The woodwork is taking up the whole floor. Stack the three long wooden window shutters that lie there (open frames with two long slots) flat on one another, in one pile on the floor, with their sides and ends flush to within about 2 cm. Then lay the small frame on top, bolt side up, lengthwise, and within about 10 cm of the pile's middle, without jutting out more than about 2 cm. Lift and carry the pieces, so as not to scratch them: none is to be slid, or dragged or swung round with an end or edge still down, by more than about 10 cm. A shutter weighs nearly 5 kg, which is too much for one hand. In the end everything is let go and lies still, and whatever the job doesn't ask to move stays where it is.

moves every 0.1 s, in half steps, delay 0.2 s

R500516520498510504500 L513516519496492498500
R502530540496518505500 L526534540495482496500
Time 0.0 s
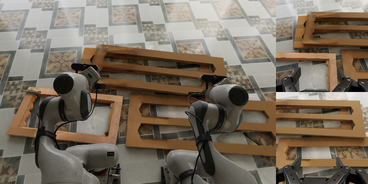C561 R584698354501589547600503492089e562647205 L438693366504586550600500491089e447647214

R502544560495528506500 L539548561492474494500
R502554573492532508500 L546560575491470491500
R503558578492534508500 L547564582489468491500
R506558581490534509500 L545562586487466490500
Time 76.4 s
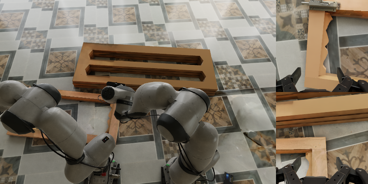C561 R464764378502593536599503485089e538631301 L292764356495600501600505499089e396647313

R495598463487500499500 L497596497496510489500
R492596464488500497500 L499596497496510489500
R492596464488500497500 L502594496498510490500
R494596464488502497500 L504594495498510490500
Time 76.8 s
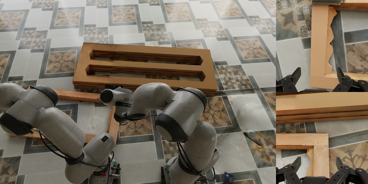C561 R462766375501593536599503488089e537632302 L288767353496600501600504495089e393650313

R496594465487502499500 L507594494498508490500
R498594466486502498500 L507594494498508490500
R498594466486502498500 L508594497496508489500
R500592470486502496500 L513592499496506489500
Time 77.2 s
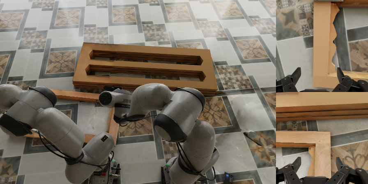C561 R460767374501593536599503490089e536632302 L285768352496600501600505492089e391652313

R502590470488502497500 L516590503498506490500
R504588471488502497500 L520588504498506490500
R506588472487504499500 L523586503499506488500
R506588472486504498500 L523586503499504488500
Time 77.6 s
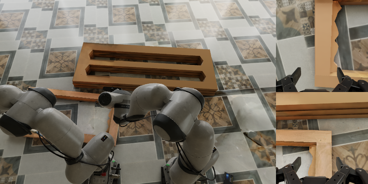C561 R459768373501593536600502491089e535633303 L283769351496600501600505491089e389654313

R508588473486504498500 L523586502498504490500
R508584473486504496500 L522580501498504490500
R506570476488504497500 L513564499498502495500
R504552482490502498500 L504540500
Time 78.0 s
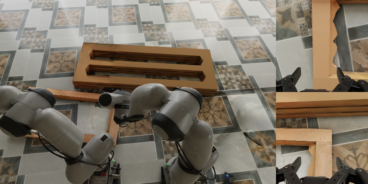C561 R459771372501594535600502491089e534634304 L285773351498600501599502490089e388656313

R503530488494502499500 L498516499
R503512493e490504498
R503498497 L498490499
R502492496 L500490500
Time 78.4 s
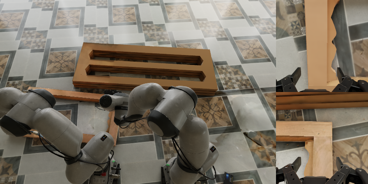C561 R460780370502595531599501489089e531637307 L286781351501600500599499489089e386659314

R502490496 L505492498
R505490498 L506494496
R509492500 L508496497
R509492500 L508496497
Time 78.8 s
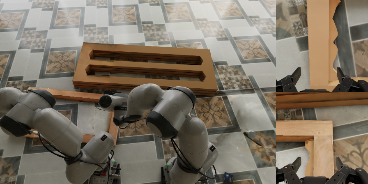C561 R459780370502595530599502488089e530638307 L285780352500600500599500489089e386660314

R508494497 L508498497
R507498494 L509498495
R508500492 L508500497
R505500494 L505500498
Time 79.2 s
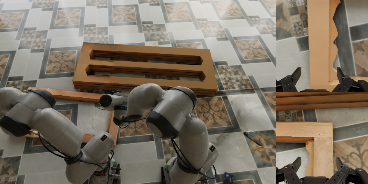C561 R459779371502595531599502489089e530637306 L285780352500600500599500489089e386659314

R504500495
hold
hold
hold
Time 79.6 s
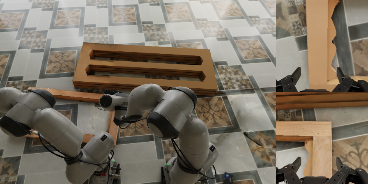C561 R460779370502595530599501489089e531637306 L286779351500600500599500489089e386658314

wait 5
R499520502 L499520497
R499536502 L500536496
R499546502 L498546495
R495554502 L496550498
R492554503 L493548501
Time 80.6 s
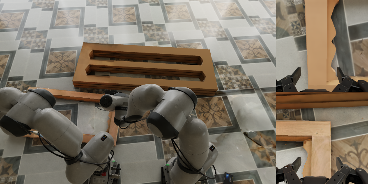C561 R461780370503595530599500489089e530637306 L286781351500600500599500489089e386659314

R489548506 L492544503
R487542510 L491538505
R484532512 L489528504
R483530514 L489526504
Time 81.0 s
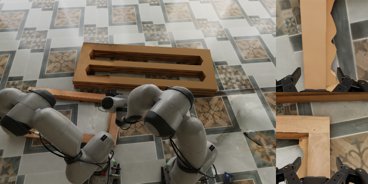C561 R462786368503596529599500489089e528639308 L287786350500600499599500489089e385661315

R483530514 L489526506
R483532514 L489528506
R483532514 L489528506
R483526514 L489522506
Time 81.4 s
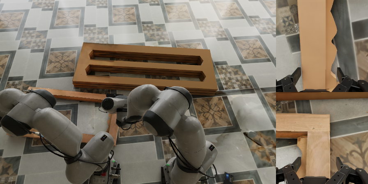C561 R462788368503596529599500489089e527641308 L287789350500600499599500489089e385662315

R484522512 L487518505
R486522511 L486514507
R486522511 L486512507
R486522511 L486512507
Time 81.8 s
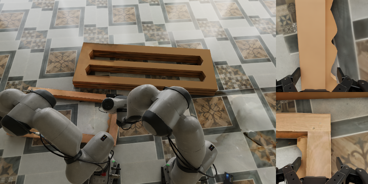C561 R462789369503596529599500489089e526642309 L288790350500600499599500489089e384663316

R487520510 L486510507
R490516507 L489508504
R493506506 L494506504
R496498505 L497502503
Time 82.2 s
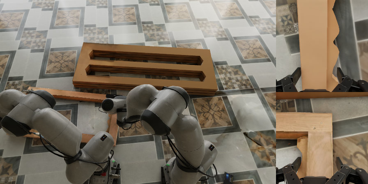C561 R461791369503595530599501489089e525643310 L286791351500600500599500489089e384664315

R499492502
R500490500
R503492497 L504496500
R503492497 L505498498
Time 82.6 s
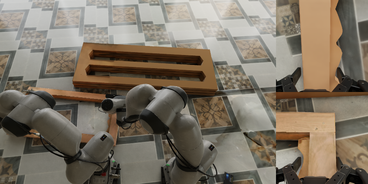C561 R460793370502595530599501489089e524645311 L285792351499600500599501489089e383665315

R504494495 L505498498
R504494495 L505498498
R504494495 L505498498
R504494495 L505498498
R506496496 L503498497
R507498494 L503498497
R507498494 L503496499
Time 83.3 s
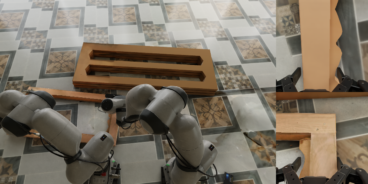C561 R459792371502595531599502489089e524644311 L285792351500600500599500489089e383666315

R506500496 L503496499
L503496499
L503496499
L503496499
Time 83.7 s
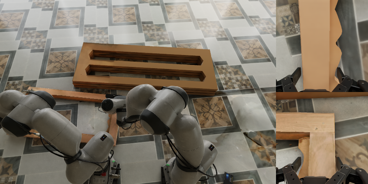C561 R460792370502595530599501489089e525644311 L286792351500600500599500489089e383665315

L503496499
hold
R499500502500500500460 L503498499498500499460
R499500502500500500460 L503500497498500499460
R499500502500500500460 L501500498498500499460
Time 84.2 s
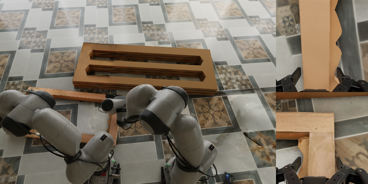C561 R460792370502595530599501489088e525644311 L286792351500600500599500489088e383665315

R501500503501500498460 L498502499499500502460
R501500503501500498460 L496502498499500502460
R501500503501500498460 L496502498499500502460
hold
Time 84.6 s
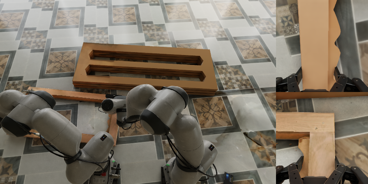C561 R460792370502595530599501489077e525644311 L286792351501600500599499489077e383665315

hold
hold
hold
hold
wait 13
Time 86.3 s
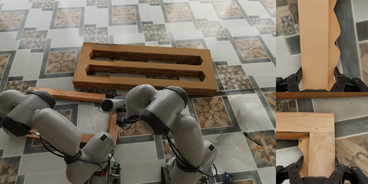C561 R460791370503595531599501489077e525644310 L286792351501600500599499489077e383665315

R501486503 L498486499
R501470503 L498470499
R501442503 L498442499
R501412503 L498412499
R501382503 L498382499
R499360502 L498354499
R500356500 L498340499
